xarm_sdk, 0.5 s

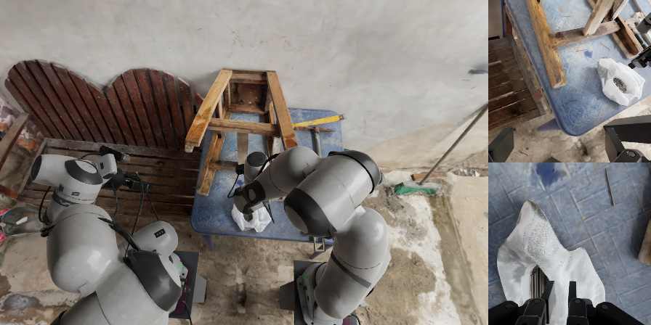R 334 -27 119, -4 -2 -100, 32 -95 1, 17. L 274 380 360, 28 -49 -83, -42 -83 35, 88. Camera -90 3 1292, 45 2 -89, 8 -100 2
right.set_servo_cartesian([333.6, -27.5, 119.1, 179.5, 2.5, 18.8])
right.set_gripper_position(166)
left.set_servo_cartesian([274.2, 380.1, 360.2, 156.8, -26.0, -16.2])
left.set_gripper_position(850)

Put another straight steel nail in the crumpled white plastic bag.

right.set_servo_cartesian([400.7, -50.8, 105.5, 176.3, -7.9, 21.5])
right.set_gripper_position(232)
left.set_servo_cartesian([274.2, 380.0, 360.3, 156.8, -26.0, -16.2])
